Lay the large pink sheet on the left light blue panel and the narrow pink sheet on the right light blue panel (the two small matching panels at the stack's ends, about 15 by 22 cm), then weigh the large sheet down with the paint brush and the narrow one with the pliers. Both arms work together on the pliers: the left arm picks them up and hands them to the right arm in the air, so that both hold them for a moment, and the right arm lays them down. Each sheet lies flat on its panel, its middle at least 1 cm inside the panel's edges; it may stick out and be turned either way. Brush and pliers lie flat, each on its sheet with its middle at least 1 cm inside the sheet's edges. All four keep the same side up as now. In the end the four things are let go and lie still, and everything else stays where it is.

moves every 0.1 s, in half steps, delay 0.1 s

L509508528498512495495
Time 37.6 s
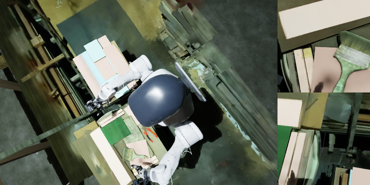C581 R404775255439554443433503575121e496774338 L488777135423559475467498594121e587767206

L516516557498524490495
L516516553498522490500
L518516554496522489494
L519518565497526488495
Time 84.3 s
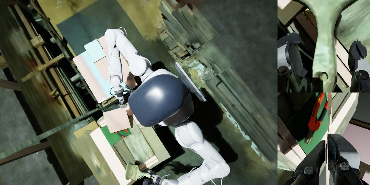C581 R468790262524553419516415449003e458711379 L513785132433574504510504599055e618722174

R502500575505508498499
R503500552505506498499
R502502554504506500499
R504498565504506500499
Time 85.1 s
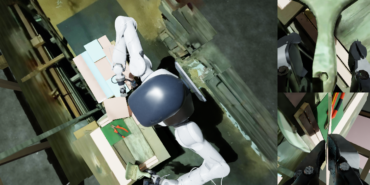C581 R468788286516557420512418444003e477695389 L513785132433574504510504599055e618722174

R503502578507508499499
R503502552505506498499
R500508555505504498499
R501504566503504499499
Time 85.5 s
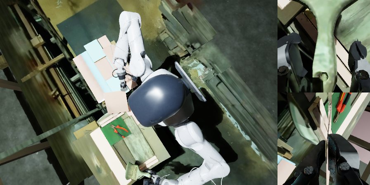C581 R468788298513560421510420441003e485687390 L513785132433574504510504599055e618722174

R497510580506506501499
R499508552504504500499
R497510551e498482495
R496510564e494482493
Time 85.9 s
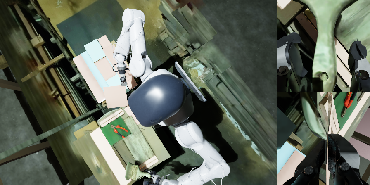C581 R467788309511561421509420440003e490683390 L513785132433574504510504599055e618722174

R492516577
R491516575
R493516576
R492516573
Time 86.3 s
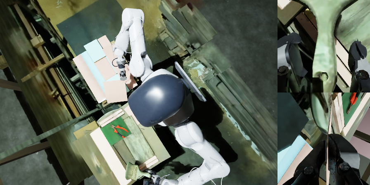C581 R465790323511560421510420440003e489681389 L513785132433574504510504599055e618722174

R494534563505502498499
R497550551505502498499
R498560539507500499499
R496566533509500500499
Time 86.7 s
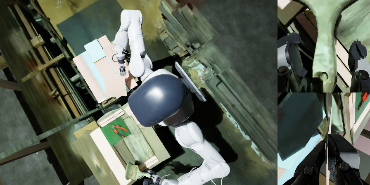C581 R464798335510563423509422438003e486684389 L513785132433574504510504599055e618722174

R498564530506500501499
R501566533507500499498
R501564531507500499497
R502562525507498499496
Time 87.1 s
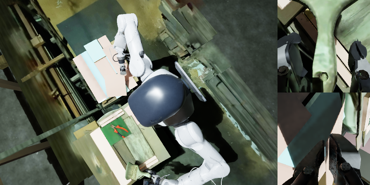C581 R462810341509566425509425435005e479692389 L513785132433574504510504599055e618722174

R503538517
R503532512
R503538512
R503536512
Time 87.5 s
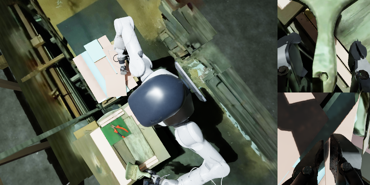C581 R462818344510567427510426433007e474698388 L513785132433574504510504599055e618722174

R504530511
R505526509
R505524509
R505520509
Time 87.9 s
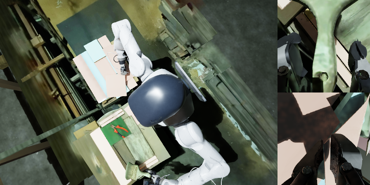C581 R462823345510567427510426433008e469703386 L513785132433574504510504599055e618722174

R506518507
R506516507
R506518507
R506516507
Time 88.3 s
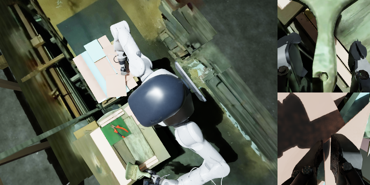C581 R461826345510567427510426434009e467705385 L513785132433574504510504599055e618722174

R506510507
R506506507
R506506507
R506506507
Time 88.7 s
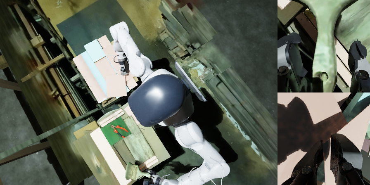C581 R461827345510567427510426434009e466706385 L513785132433574504510504599055e618722174

R506504507
R506504507
R506504507
R506504507
R506504507
R506504507
R506504505
R505502504
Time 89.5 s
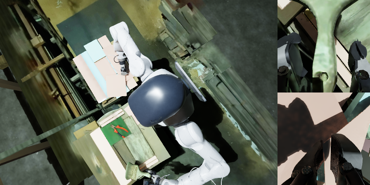C581 R462827346510568427510426433009e466707384 L513785132433574504510504599055e618722174

hold
hold
hold
R501502503503500499514
R501502503
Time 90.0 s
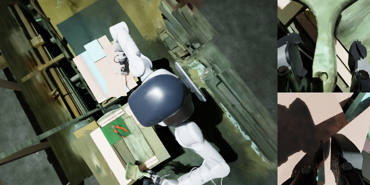C581 R462828346510568428509427432010e466706384 L513785132433574504510504599055e618722174

R498496499501502503507
R496496498
R492492512504500502500
R490492522508500501500
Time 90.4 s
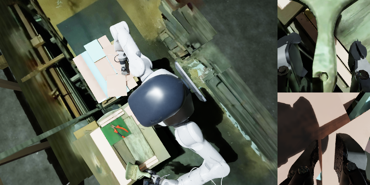C581 R463828348511570430509429430020e467705385 L513785132433574504510504599055e618722174

R488478523507502503500
R489468515505502504500
R489442504
R491418491
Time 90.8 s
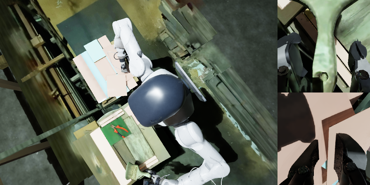C581 R463823353510575434510434426019e473699388 L513785132433574504510504599055e618722174

R498428466498498504500
R507446444501496503500
R515468428501494503500
R518486425500494504500
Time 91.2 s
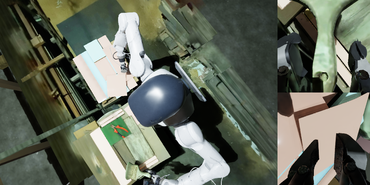C581 R464812347511576436511435424019e482689390 L513785132433574504510504599055e618722174

R520492421498494504500
R512492444
R510494443499494502500
R514498434501494503500
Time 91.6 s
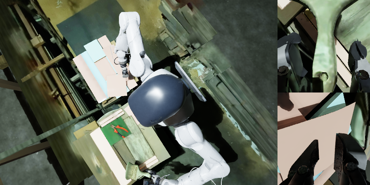C581 R468811335512578438515437424019e483688390 L513785132433574504510504599055e618722174

R519494419499492502500e475504493
R512494439499494502500e475502493
R518494440499494502500
R519496432501494503500
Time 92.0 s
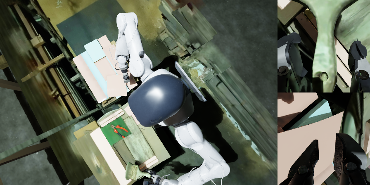C581 R471811323514579441519439423019e479689389 L513785132433574504510504599055e618722174

R523492418497492501500
R514492438497494501500
R512494439499494502500
R514496430501494503500
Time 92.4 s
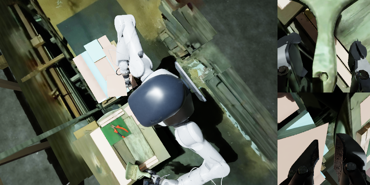C581 R476812312516581444522441422019e475693388 L513785132433574504510504599055e618722174

R520492415497494501500e456536485
R515492437497494501500e464526486
R520494441497494501500
R519496432499494502500
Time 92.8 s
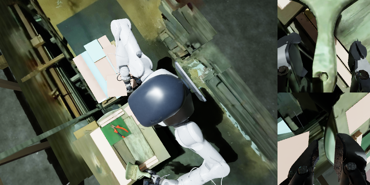C581 R479812300517582446525443422019e468700386 L513785132433574504510504599055e618722174

R525492419499492502500
R514492438497494501500
R515490437497494501495
R516496430501494503495
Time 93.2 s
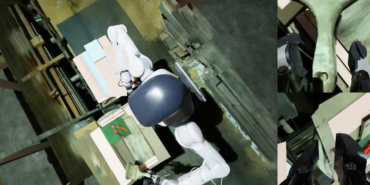C581 R483812288519584449529445421018e461709381 L513785132433574504510504599055e618722174

R522490416497492501500
R516490439497494501500
R514492438497494503500
R518494429499494502500
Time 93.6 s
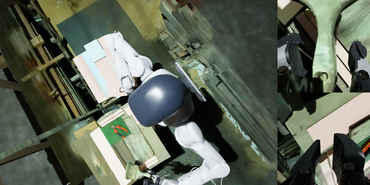C581 R487812277520585451532447421015e454720374 L513785132433574504510504599055e618722174

R521492419499494502500
R512492439
R514492438497494501500
R518496431501494503500
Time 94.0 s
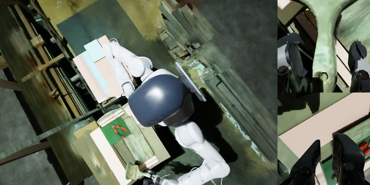C581 R491812265521586454535449422015e448730362 L513785132433574504510504599055e618722174

R519492419499494502500
R516492439
R513494440499496502500
R519498434502494501500
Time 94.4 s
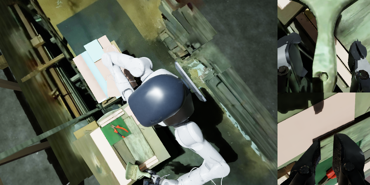C581 R494812253522587456539451422015e445739349 L513785132433574504510504599055e618722174

R522494420499492502500
R513494440e484508427
R517498442499498502500e486502424
R520508436503496503500
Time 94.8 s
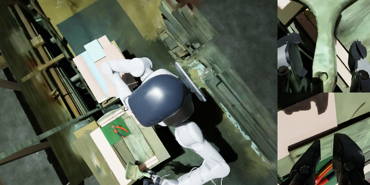C581 R499813241523588459542453422015e444745334 L513785132433574504510504599055e618722174

R526508433501496503500
R518502451
R514506464501498503500e496490441
R515512467503500503500e496488439
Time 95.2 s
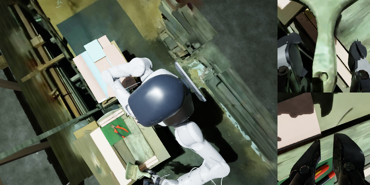C581 R503815231523590462544456422015e445748320 L513785132433574504510504599055e618722174

R513510466
R513508475501500503500
R511506481
R511502481e492476459
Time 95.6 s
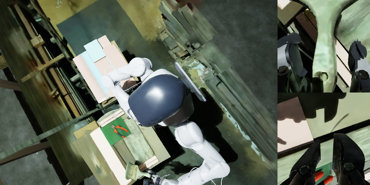C581 R506818226520591464545459421015e445747311 L513785132433574504510504599055e618722174

R508502482500500500500e486466457
R498502484
R503502484
R505502485e497478468
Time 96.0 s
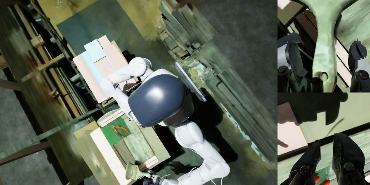C581 R507819224520591465545459421015e444744305 L513785132433574504510504599055e618722174

R506500487500500500500e492470464
R495498491
R496496494
R500496496
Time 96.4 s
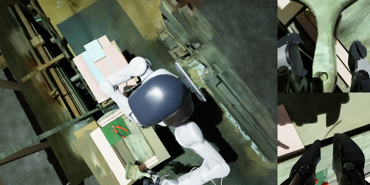C581 R508820223521592466546460421015e444740300 L513785132433574504510504599055e618722174

R500496496
R500496496
R500496496
R500496496
R500494496
R500496496
R500498496
R500498496
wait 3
R497514501
R497528503
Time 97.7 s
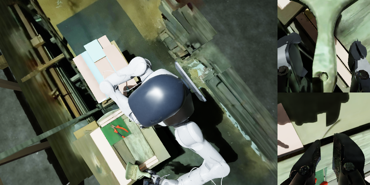C581 R508820222520591465545459421015e443740300 L513785132433574504510504599055e618722174

R496534509e498486484
R500524509e495478478
R494518504
R495518502
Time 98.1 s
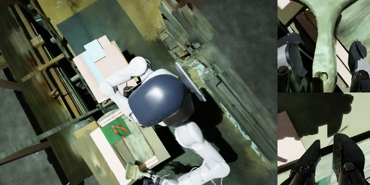C581 R508825223521591465545459421015e443738298 L513785132433574504510504599055e618722174

R498516504
R500514504e500488485
R503514503e500486480
R497514501
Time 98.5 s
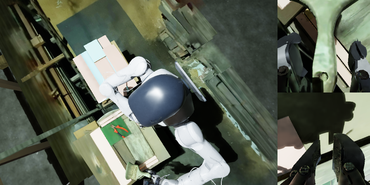C581 R508828223521591465545459421015e443737296 L513785132433574504510504599055e618722174

R497514501
R499508502
R502506505
R502506505
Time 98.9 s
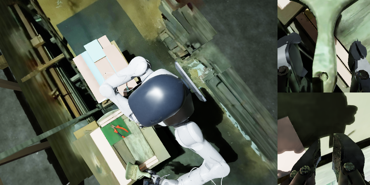C581 R507829222520591464545459421014e443736295 L513785132433574504510504599055e618722174

R502506505
R502506505
R502506505
R502506505
R502506505
R502506505
R501506507
R501506507
R501506507
R499506506
R497504512
R493500516
R483500523
R478500525
R475502526
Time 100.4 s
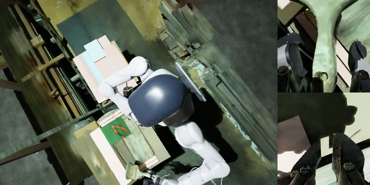C581 R506829225521591465545459421014e442736297 L513785132433574504510504599055e618722174

R477502527
R477500527e485480515
R477500527e486480516
R475500526
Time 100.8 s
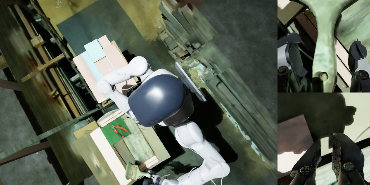C581 R502829230521591464545459421014e439733301 L513785132433574504510504599055e618722174

R476502524
R475502526
R474502528
R483502519
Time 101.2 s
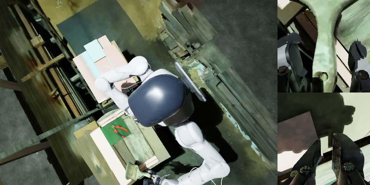C581 R498829235521591464545459421014e437730305 L513785132433574504510504599055e618722174

R491504509
R497476503
R499450502
R492440503496500500500
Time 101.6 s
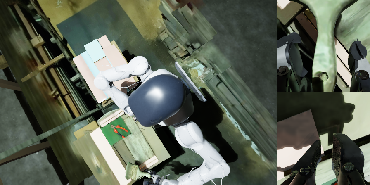C581 R497826237521592466546460420014e435728308 L513785132433574504510504599055e618722174

R481448513495500498500
R465470535491498496500
R456486548489496495500
R457498553494498495500
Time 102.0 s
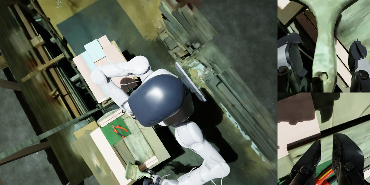C581 R493818241524589461546454424014e432721317 L513785132433574504510504599055e618722174

R458496549492500494500
R454496554492498494500
R456498555494498495500
R455498552491500496506
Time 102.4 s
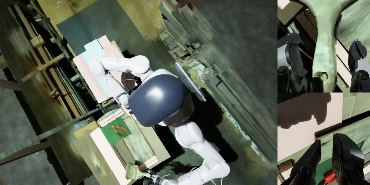C581 R485817252529585456545447428014e431715332 L513785132433574504510504599055e618722174

R453498556489498495506
R455498552494500495500
R451498551494500495500e526488575
R452496553489498495500e533492578
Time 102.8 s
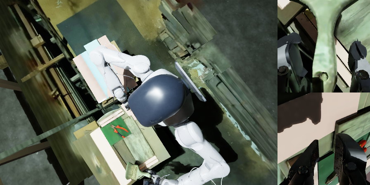C581 R477816262534580451544440433019e434710346 L513785132433574504510504599055e618722174

R453500551491500496500
R455500548494500495506
R456498544491500496506
R461500539493500497500
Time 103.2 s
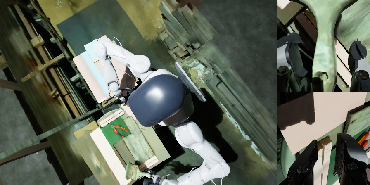C581 R469816272539575446543433439023e440709359 L513785132433574504510504599055e618722174

R469500534495500498500
R479500517
R487510510
R493516506
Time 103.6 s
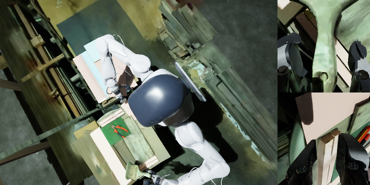C581 R464816278540572444542431442025e443708364 L513785132433574504510504599055e618722174

R495520506
R498516505499500497500
R496512505
R494512504
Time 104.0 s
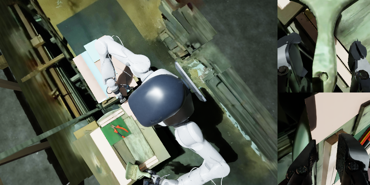C581 R463819279541571443542430442025e442709362 L513785132433574504510504599055e618722174

R495512502
R497512503
R497506501
hold
